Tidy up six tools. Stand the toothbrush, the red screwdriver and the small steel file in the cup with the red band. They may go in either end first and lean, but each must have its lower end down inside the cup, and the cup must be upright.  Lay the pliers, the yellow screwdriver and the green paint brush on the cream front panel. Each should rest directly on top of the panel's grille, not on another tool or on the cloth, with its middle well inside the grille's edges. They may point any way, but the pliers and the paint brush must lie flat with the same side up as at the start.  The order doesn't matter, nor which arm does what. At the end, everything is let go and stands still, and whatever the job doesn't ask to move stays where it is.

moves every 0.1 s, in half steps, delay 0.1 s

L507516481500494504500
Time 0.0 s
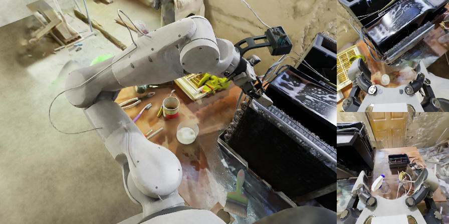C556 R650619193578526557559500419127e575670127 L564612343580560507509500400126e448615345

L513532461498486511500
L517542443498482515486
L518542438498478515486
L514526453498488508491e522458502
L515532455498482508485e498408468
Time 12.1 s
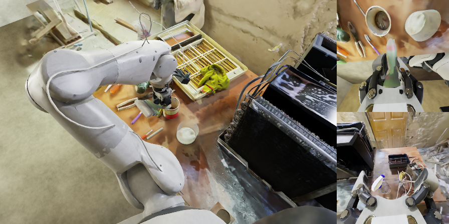C556 R650619193578526557559500419127e575670127 L494679377504600504557501418022e446581319

L507512574507496488490
L503506546504498493490
L508508546504496493490
L517510561508494491490
L519514569508494491490
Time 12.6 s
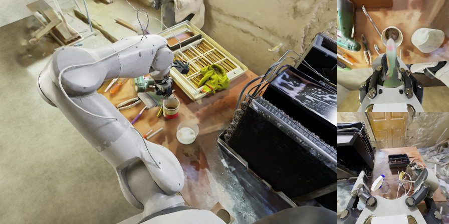C556 R650619193578526557559500419127e575670127 L497681391512599510559501419022e447586327

L510508546504496493490
L516508544504494493490
L524512558508492491490
L530516567509492489490
L517508542506494494490
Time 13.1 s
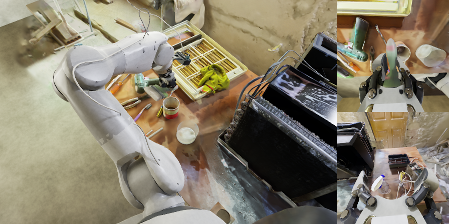C556 R650619193578526557559500419127e575670127 L502685406519597516563500422022e449593335

L521508543506492494490
L530510555508490491490
L536514561509490489490
L522508541506494494490
L524510542506494494490
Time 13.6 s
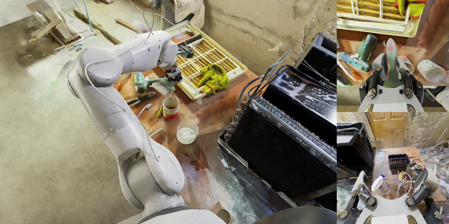C556 R650619193578526557559500419127e575670127 L509688418525594524568500427022e453600342

L530512555510490492490
L536516561511490490490
L523510539506494494490
L524510542506492494490
L530512555510490492490
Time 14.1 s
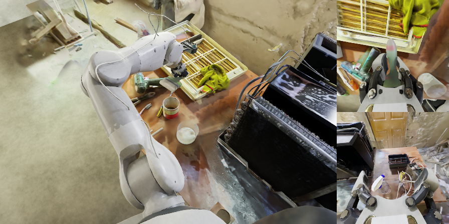C556 R650619193578526557559500419127e575670127 L516691430528590532573501432022e456608348

L539518560511490490490
L523510539506492494490
L523510539506492494490
L529514557510490492490
L536520556509490489490
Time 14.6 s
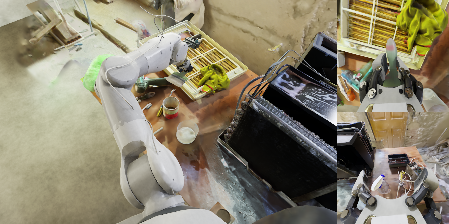C556 R650619193578526557559500419127e575670127 L523695443531586541578502438022e462618353

L536522556510490492490
L536522561510490492490
L529516541505492491490
L524516535505492491490
L525520545509492493490
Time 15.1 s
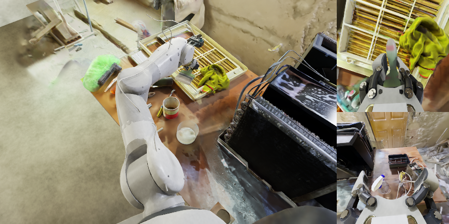C556 R650619193578526557559500419127e575670127 L532701455533581549583501444022e471633358

L524530538506494494490
L520528528504494493490
L508520518505494496490
L502518508
L501512503500500500514
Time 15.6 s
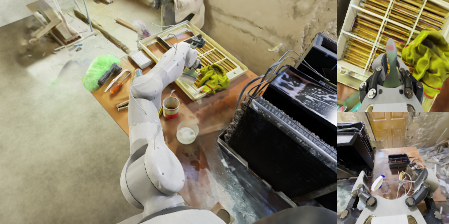C556 R650619193578526557559500419127e575670127 L536707463533576555585500448022e480642358

L499506502499500502512
L499498502500500500509
hold
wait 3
L498486499
L497474498
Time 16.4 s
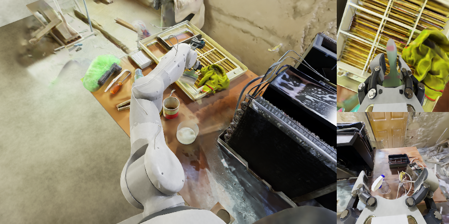C556 R650619193578526557559500419127e575670127 L536708463533577555585500448033e481642358

L493460496
L492456493
L493458491
L493464489
L495480492
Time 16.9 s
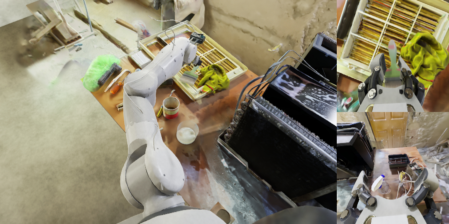C556 R650619193578526557559500419127e575670127 L535698461533576555585500448033e476637358

L497492498
hold
hold
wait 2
L482490487500502500500
L466480475503506499500
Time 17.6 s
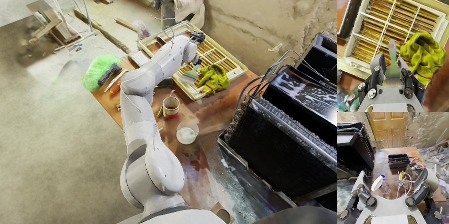C556 R650619193578526557559500419127e575670127 L534696460534576555585500447033e473633358

L445482468505510503505
L437496458504514505505
L442504464503512506500
L440506464503510506505
L442504457502510504505
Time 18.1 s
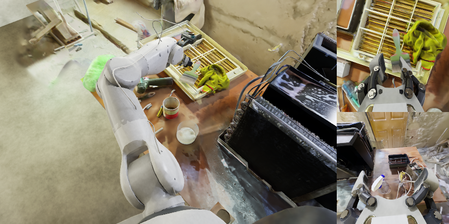C556 R650619193578526557559500419127e575670127 L523692452540574555580501440038e461616353

L433504456504510505500
L436504455503512502505
L434506454503512502505
L435506457503510502500
L435506457503510502505
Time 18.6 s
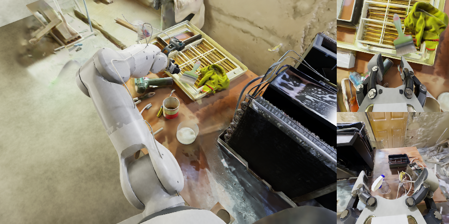C556 R650619193578526557559500419127e575670127 L508691441545572553573505432046e456603346

L435506457503512502505
L437506458502512501500
L436508460502510501505
L436508460504510500505
L436508460504510500500
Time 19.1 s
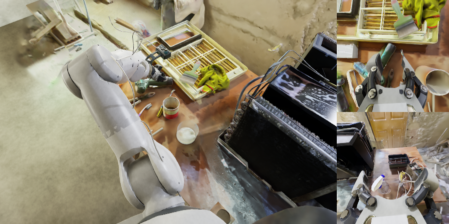C556 R650619193578526557559500419127e575670127 L493692431551570551565508425053e453596340

L436510460504512500505
L435512461504512500505
L434514463504510500500
L434518466504510500500
L433520468504512500500
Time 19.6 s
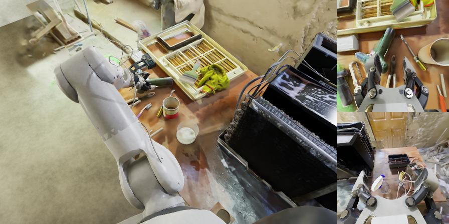C556 R650619193578526557559500419127e575670127 L478694421557567548556511418060e450595337

L438522471504512500500
L445528472504510500500
L451530476504510500500
L458528480503508499500
L469528486502506501500e489526507
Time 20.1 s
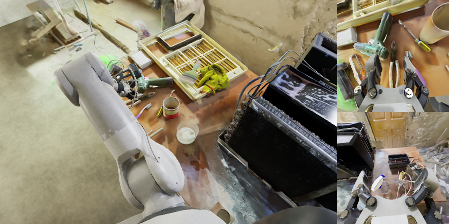C556 R650619193578526557559500419127e575670127 L465700414563564545547515413060e448600339

L476528490e490524506
L485522494503502499500
L490518494
L492514493
L495512497500502500500
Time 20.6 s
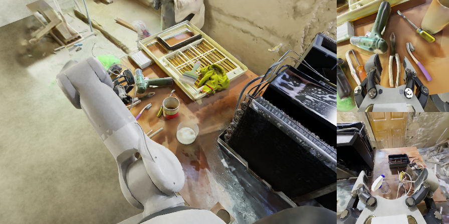C556 R650619193578526557559500419127e575670127 L460705412563563545545517412060e446605340

L498514499
L498514499
L499514497
L498512499
L500508500
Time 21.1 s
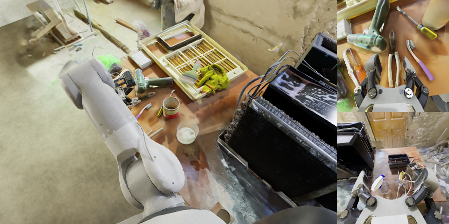C556 R650619193578526557559500419127e575670127 L459708411564563544544517412060e447607341

hold
hold
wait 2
L502516501
L501528503500502500500
L502532501
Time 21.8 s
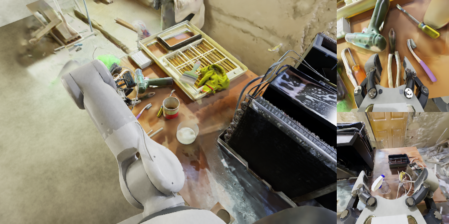C556 R650619193578526557559500419127e575670127 L459710411564563544544517412060e447609343

L499528502
L498520499
L499516497
L498510499
L500508500
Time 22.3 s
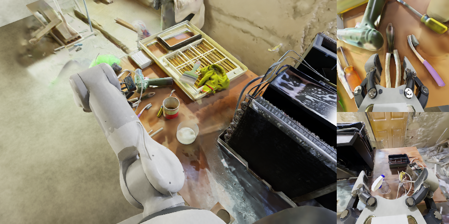C556 R650619193578526557559500419127e575670127 L459716411564563543543517412060e449614346

L499504502500500500460
L500504500500500500460
L501502498500500500460
L501502498500500500460
L501502498499500502460
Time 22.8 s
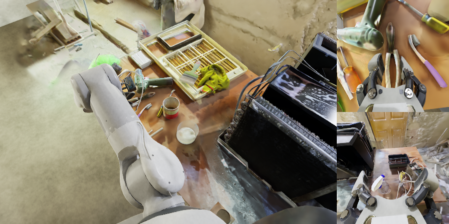C556 R650619193578526557559500419127e575670127 L459716412564563544544517412044e449614346

L501502498499500502460
L503492495
L505482491
L506466494
L505454499
